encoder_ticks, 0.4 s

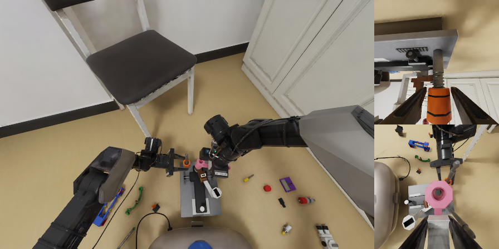R joints 35 134 -102 28 -5 -55, 366 -50 292, -3 21 -98, 100 -8 -5, 30. L joints -14 168 -117 -13 -58 -115, 407 46 156, 0 -92 -39, 100 0 0, 43. Camera 230 40 823, 51 0 -86, -1 -100 0
2449,3576,887,2363,1990,1423,30,1884,3958,719,1901,1388,735,43

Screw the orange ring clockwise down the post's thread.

2449,3576,887,2363,1990,1423,14,1859,3920,1016,1408,1505,479,43
